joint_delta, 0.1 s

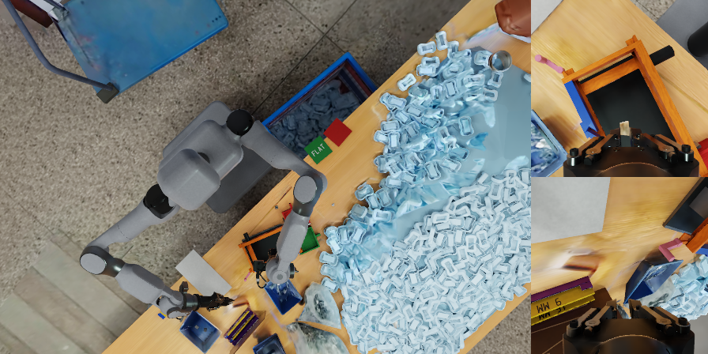R joints -106 9 62 103 -82 29 13, 511 -365 117, 69 46 -57, -22 87 43, 15. L joints 132 85 -99 -75 -33 16 74, 474 -91 127, -6 -6 -100, -70 71 0, 11. Camera 153 167 2011, 3 -2 -100, 69 72 1

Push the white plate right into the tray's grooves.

R484638497547546451486507 L498500502499499500499489
